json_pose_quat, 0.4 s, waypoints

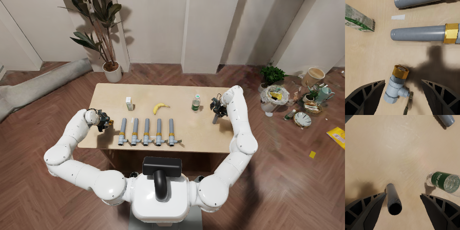R 579 -308 189, 13 20 -97, 69 69 23, 53. L 501 442 97, 41 -15 -90, -91 -15 -39, 55. Camera -153 -35 1273, 54 1 -84, 6 -100 2
{"right": {"position": [0.579, -0.308, 0.189], "rotation": [0.022, 0.377, 0.918, 0.118], "gripper": 0.053}, "left": {"position": [0.501, 0.442, 0.097], "rotation": [0.082, -0.730, 0.645, -0.209], "gripper": 0.055}}

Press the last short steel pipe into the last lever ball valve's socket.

{"right": {"position": [0.595, -0.331, 0.187], "rotation": [0.104, 0.313, 0.943, -0.035], "gripper": 0.052}, "left": {"position": [0.518, 0.478, 0.092], "rotation": [0.098, -0.601, 0.770, -0.192], "gripper": 0.056}}
